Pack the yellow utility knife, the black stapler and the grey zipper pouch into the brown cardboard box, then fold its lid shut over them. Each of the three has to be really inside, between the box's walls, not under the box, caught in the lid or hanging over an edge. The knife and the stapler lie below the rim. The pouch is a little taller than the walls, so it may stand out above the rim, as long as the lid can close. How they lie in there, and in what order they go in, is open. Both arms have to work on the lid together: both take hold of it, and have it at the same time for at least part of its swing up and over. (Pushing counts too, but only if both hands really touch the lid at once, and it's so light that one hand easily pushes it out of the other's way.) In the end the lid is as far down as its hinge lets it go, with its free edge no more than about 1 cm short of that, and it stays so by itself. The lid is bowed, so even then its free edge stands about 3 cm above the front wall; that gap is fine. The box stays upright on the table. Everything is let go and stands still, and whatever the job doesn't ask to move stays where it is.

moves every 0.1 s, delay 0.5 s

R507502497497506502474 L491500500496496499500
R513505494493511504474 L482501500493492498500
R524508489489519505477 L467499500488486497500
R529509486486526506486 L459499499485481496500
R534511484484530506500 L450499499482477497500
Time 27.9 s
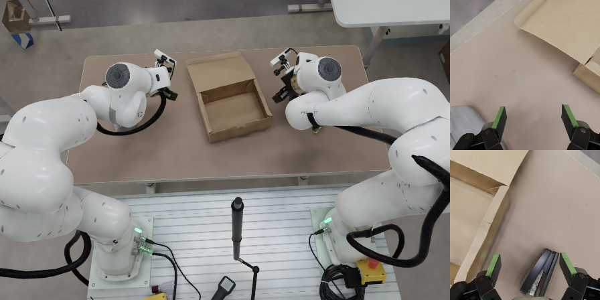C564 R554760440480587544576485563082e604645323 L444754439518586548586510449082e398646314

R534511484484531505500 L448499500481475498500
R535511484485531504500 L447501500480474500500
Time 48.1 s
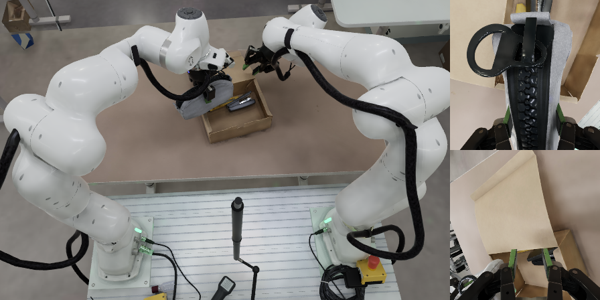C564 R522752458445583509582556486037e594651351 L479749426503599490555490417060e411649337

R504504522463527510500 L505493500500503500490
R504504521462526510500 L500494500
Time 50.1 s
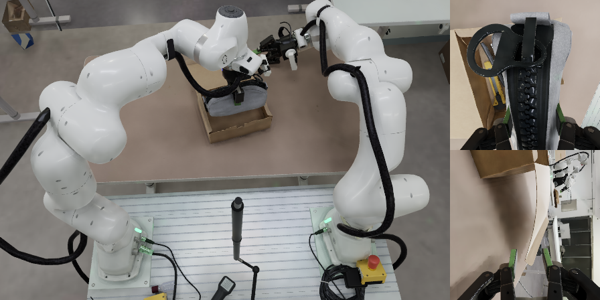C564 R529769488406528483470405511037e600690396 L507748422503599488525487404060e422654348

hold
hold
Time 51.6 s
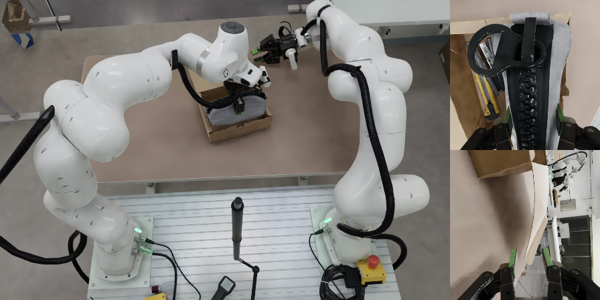C564 R529768489405527483470405512037e600690396 L508761419502599488527487405060e423656350

L501512501
L501507501
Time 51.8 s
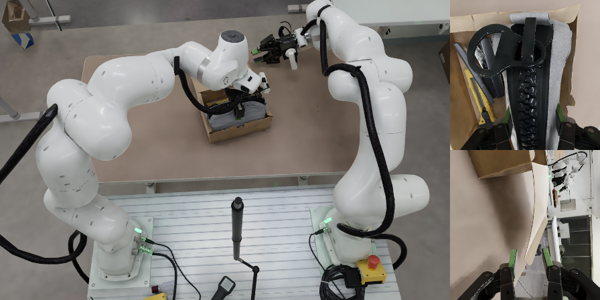C564 R529768489405527483470405512037e600690396 L508767418503599488527487404060e424656351

L500501501500499500514
L500500501500499500511
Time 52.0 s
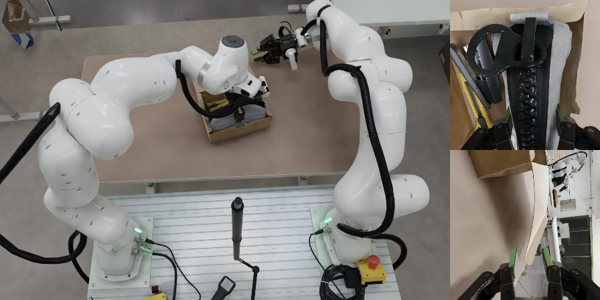C564 R529768489405527483470405512037e600690396 L508771418503599488527488404060e425657352

L500501501500500500511
L500501500500500500505
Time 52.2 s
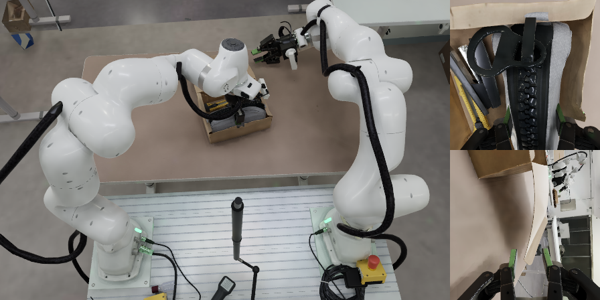C564 R529768489405527483470405512037e600690396 L508774418503599488527488404060e425658353

hold
hold
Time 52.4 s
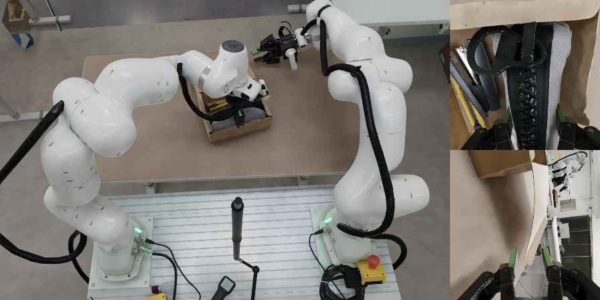C564 R529768489405527483470405512037e600690396 L508775418503599488527488405059e426658353

hold
hold
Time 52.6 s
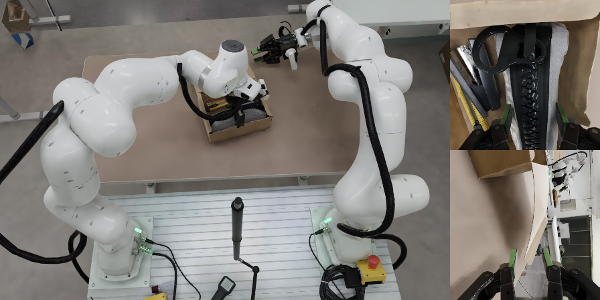C564 R529768489405527483470405512037e600690396 L508775418503599488528488405068e426658353

L500490501
L500479501
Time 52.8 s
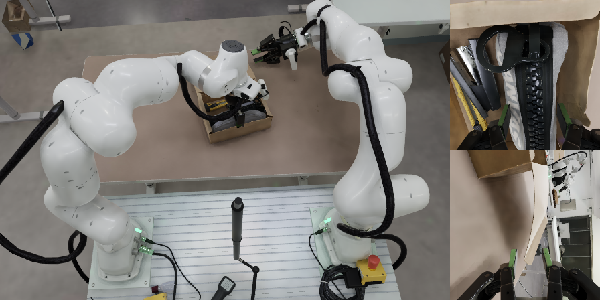C564 R529768489405527483470405512037e600690396 L508775418503599488528488405070e426658353

L499461501
L499453501
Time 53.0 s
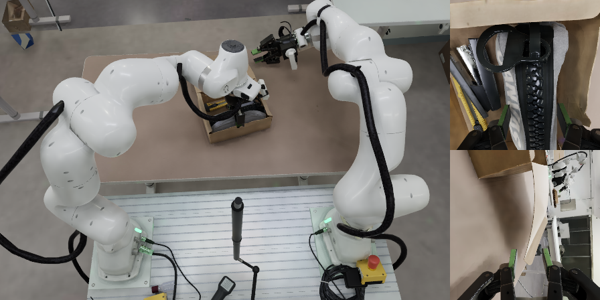C564 R529768489405527483470405512037e600690396 L508775418503599488528488405070e426658353

L498458503499493494500
L497466504499485488500
L486479511499480483466
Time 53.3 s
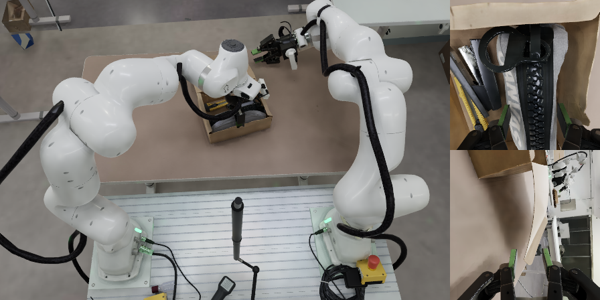C564 R529768489405527483470405512037e600690396 L508773418503599488528488405070e425658352

L480484516498478482466
L470491528495478481470
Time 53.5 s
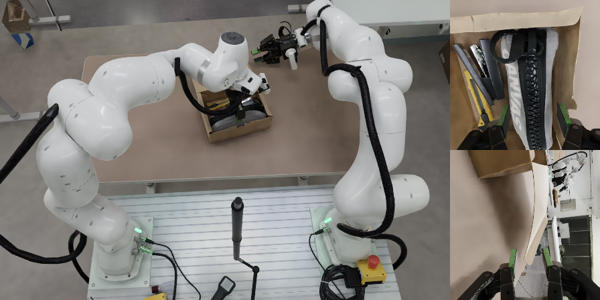C564 R529768489405527483470405512037e600690396 L508764419503599489528488405070e424656350

L465494535494479481480
L460497541493482482490
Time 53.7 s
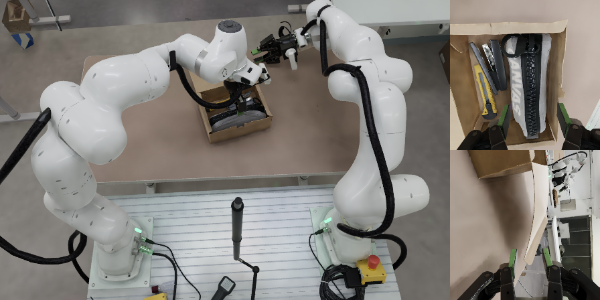C564 R529768489405527483470405512037e600690396 L509757419506599488531487406070e422654348

L459499541493484484500
L459502542492486485500
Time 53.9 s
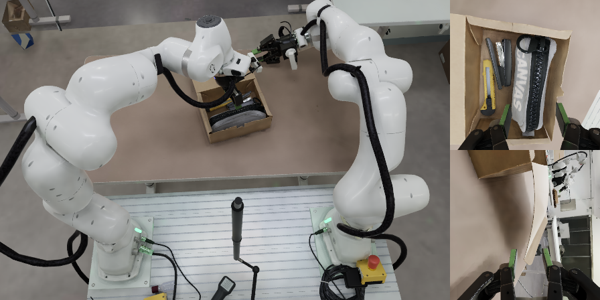C564 R529768489405527483470405512037e600690396 L506751423524597490547480414062e416651342

L460504544492487485500
L461506544490488484500
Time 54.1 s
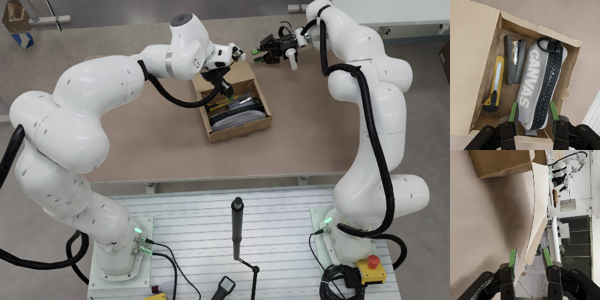C564 R529768489405527483470405512037e600690396 L499749429538592492557470424042e412650340

L460507544490488484500
L461510543487487482500
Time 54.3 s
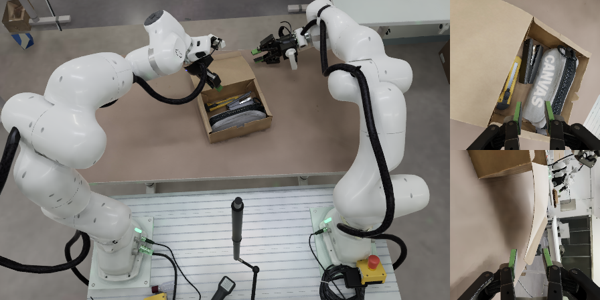C564 R529768489405527483470405512037e600690396 L490748438550586494563459434037e410650341

L463512541485486480500
L470517535484487479500
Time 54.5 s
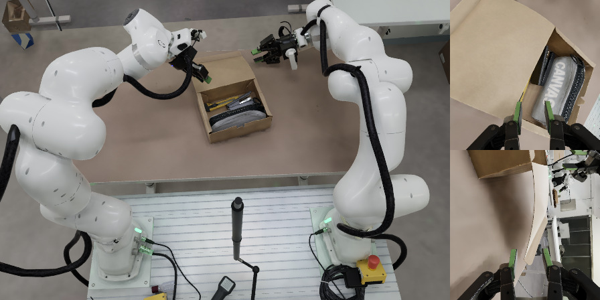C564 R529768489405527483470405512037e600690396 L481749447560580495565448444037e408651345

L475519530483488479500
L487520519483490480500
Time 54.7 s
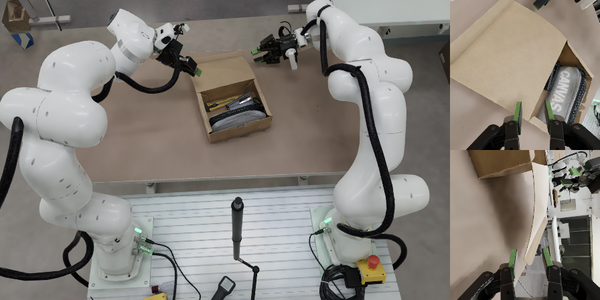C564 R529768489405527483470405512037e600690396 L472751456569572496563437455037e407653352

L491521513483492480500
L498516506488495486500
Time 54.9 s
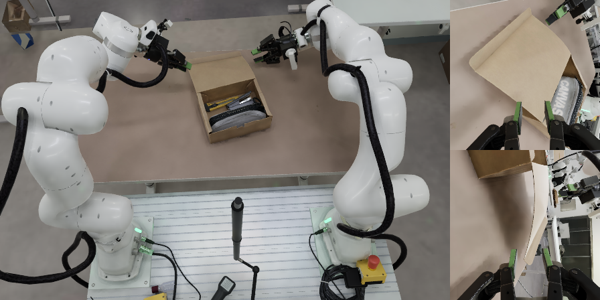C564 R529768489405527483470405512037e600690396 L463753465578562497558425469037e404657360

L500512504493498491500
L502501502497499497500
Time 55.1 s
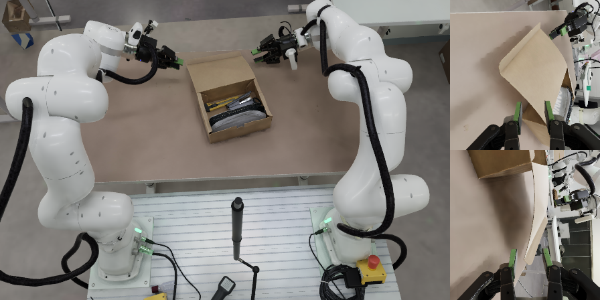C564 R529768489405527483470405512037e600690396 L456757472587549499548414484037e401663369

L501498501
L500498500
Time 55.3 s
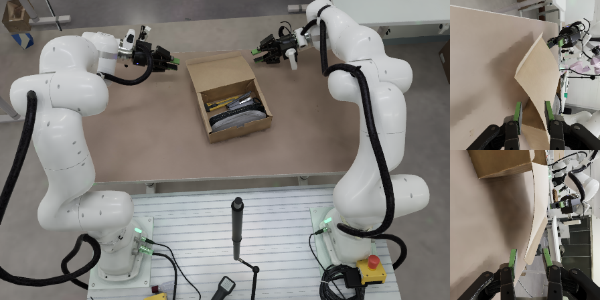C564 R529768489405527483470405512037e600690396 L453762475593536500536407499037e398669376

hold
hold
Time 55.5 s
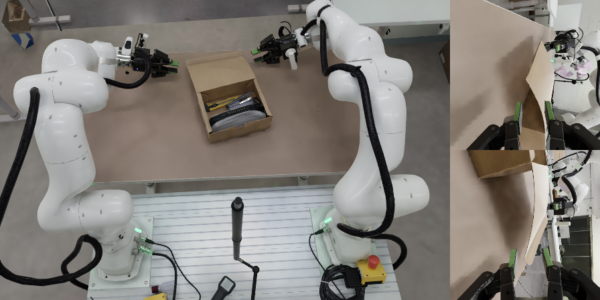C564 R529768489405527483470405512037e600690396 L452766476596528501528404507037e396674380

hold
hold
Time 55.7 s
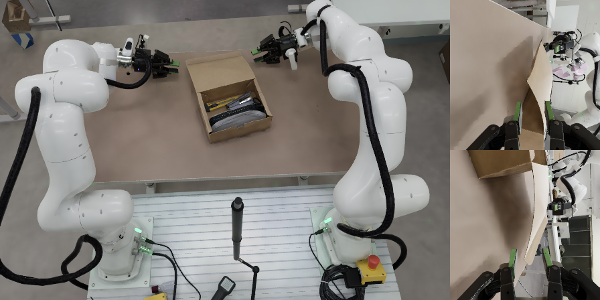C564 R529768489405527483470405512037e600690396 L453767476597526501526404509037e395675381

hold
hold
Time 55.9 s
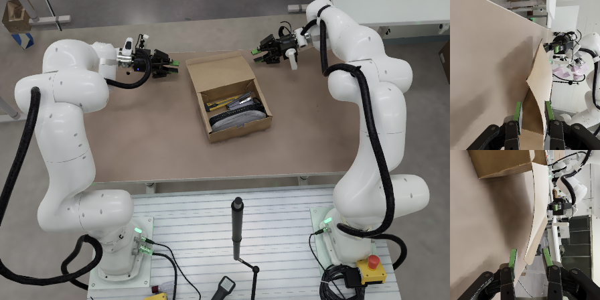C564 R529768489405527483470405512037e600690396 L453766476597526501526404509037e395675381

hold
hold
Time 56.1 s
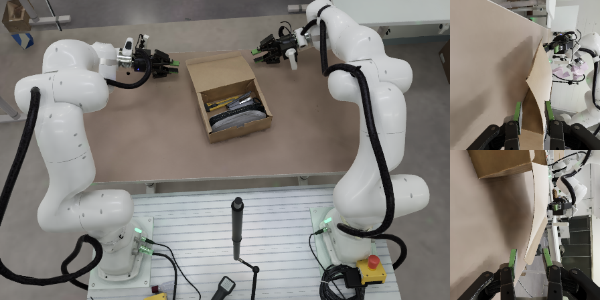C564 R529768489405527483470405512037e600690396 L453766476597526501525404509037e395675381

R495501498 L505502500
R490502497 L511504501
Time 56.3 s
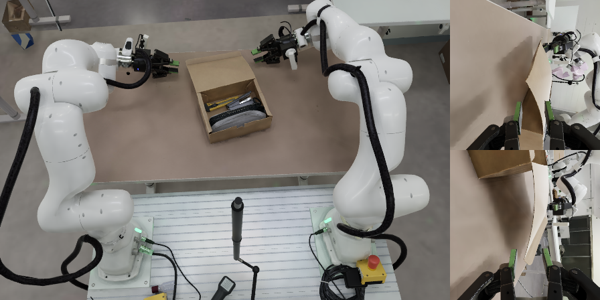C564 R529768489405527483470405512037e600690396 L453766476597525501525404509037e395675381

R481504495 L521506502
R476505494 L526506503
R476504493 L525505504
R480502494 L521503504
R488500496501501500490 L513501503500500499491
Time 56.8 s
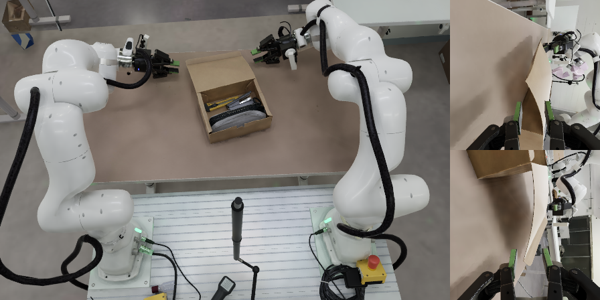C564 R528768488405527482471405512037e599690396 L454766476597526501525404509037e396675381

R492500497501501500490 L509501503500500499491
R497498499500500500482 L503499503501500499482
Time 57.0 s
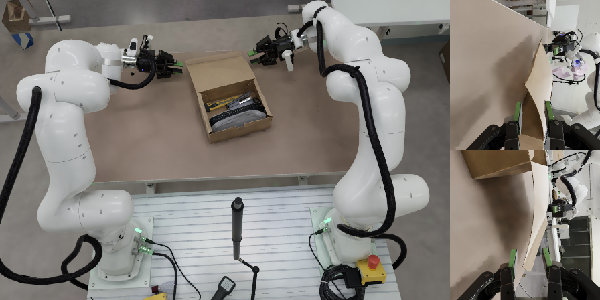C564 R523769487405527482471405512037e598690396 L459768476597526501525404510037e397675382

R499497500500500501490 L501497503501500498489
R500494501501500502484 L501493502501501497484
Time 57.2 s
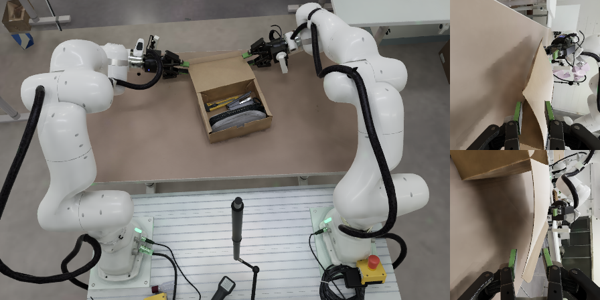C564 R518770486405527482471405512037e596690396 L464768476597526501526404509037e399676382

R500493501501500504492 L501489502502501495493
R500489501501499506490 L500486503503500493489
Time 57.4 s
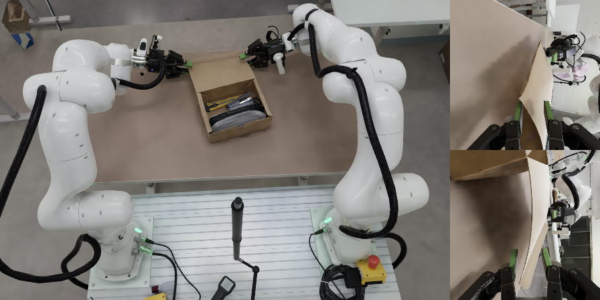C564 R516770485405527482471405511035e595689395 L466768476597525501525404509035e399676382

R500489501502499506494 L500485502503500493494
R500487500507498508491 L501481501507500493491
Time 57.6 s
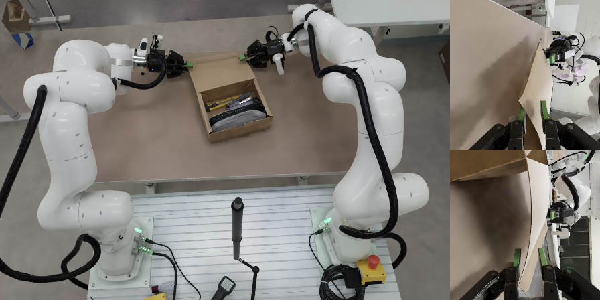C564 R515769485405527483471405511021e595689395 L467768477597525501525403509021e399676383

R500484500511497509492 L501478499512501493493
R500481498512497510493 L501475496515501497495
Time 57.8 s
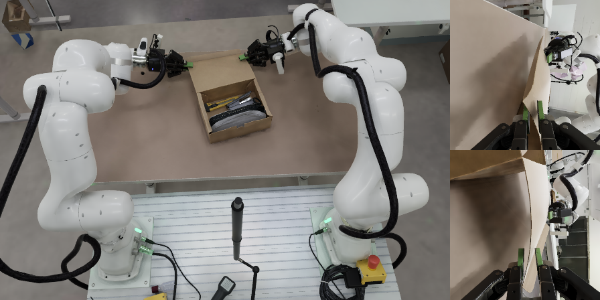C564 R515768485405524483474404510013e596689395 L467766477597522501522403508013e399676383

R500478497513497512494 L502472494516500501500
R501476493518498513494 L503470491519499505500
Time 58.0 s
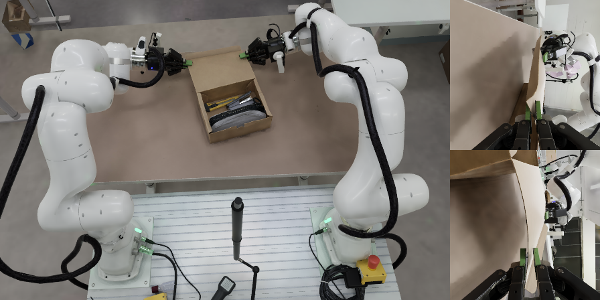C564 R515765485404521483477403510010e596689395 L467764477598519501519402506009e398676383

R502475491521498514495 L504470488522499506500
R503477488522499512500 L505471485523500506498
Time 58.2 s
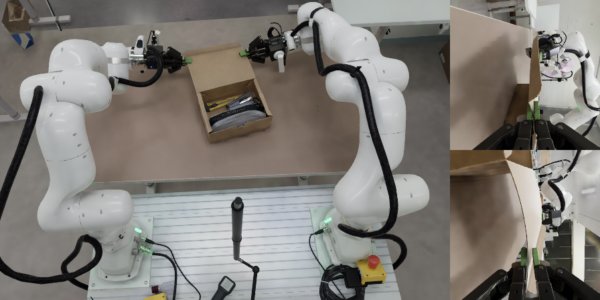C564 R515761486403514482485401503007e598690396 L467758477599512501512401500004e397676382

R504478487522499511500 L505472483523500505498
R504480485522500509500 L506474480523499505498
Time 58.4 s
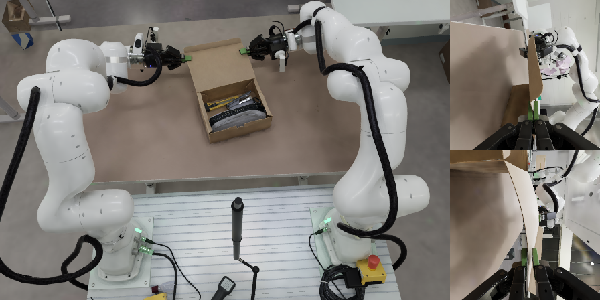C564 R515758485402510481491401496006e599690396 L467755477600510501510401492003e397675381

R504480483522500508500 L505477478524499506498
R505482481522500507498 L506479476524499506498
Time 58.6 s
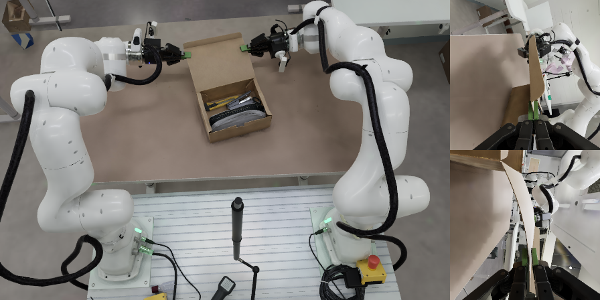C564 R516751484402500480504402479004e601690396 L468747474599515504515405474002e398667374

R506484479523500507498 L507481475523500506498
R506486477523500507498 L507485473523500505498
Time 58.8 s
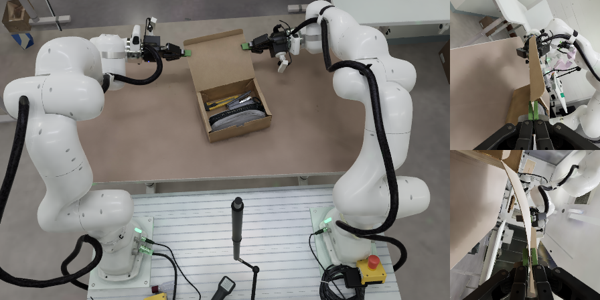C564 R516745481403494478514408463003e603688395 L469741471598519506519412457002e399662367

R507487476523501506498 L507486473523499505498
R507490475523501506498 L507489471524499505498
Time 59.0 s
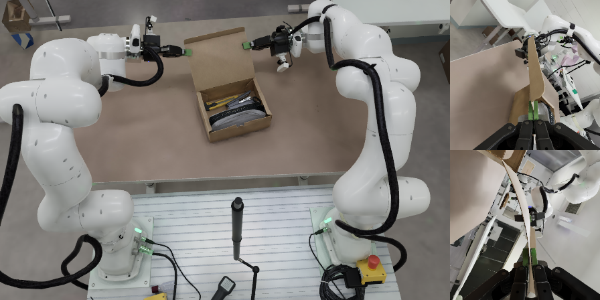C564 R517742479403492477519414452003e604686394 L470737468597520509522419446002e400658362

R508491474523500506498 L508491471524499506498
R508495474522500506498 L509494470523499506498
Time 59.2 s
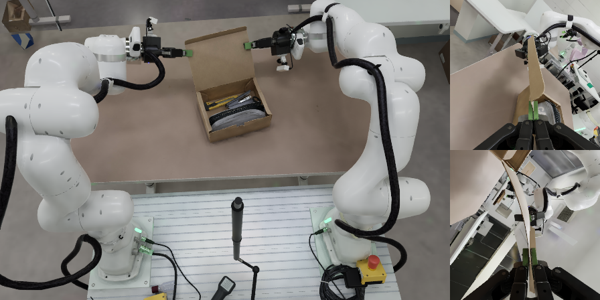C564 R518737475404490475524428435003e605682392 L471732462596524514527434430002e401653351

R508496474522500506498 L508496470523499505498
R508499473523500506498 L506501470520500504540
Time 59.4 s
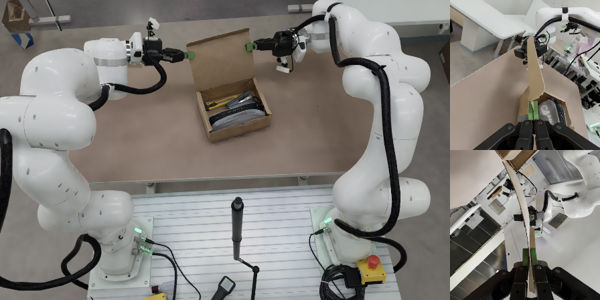C564 R519734470404490473528442423003e605678389 L473729457595526518529449419002e402650343

R508501473523500506498 L505504471515500503540
R508503473523501506498 L499503470509500501540
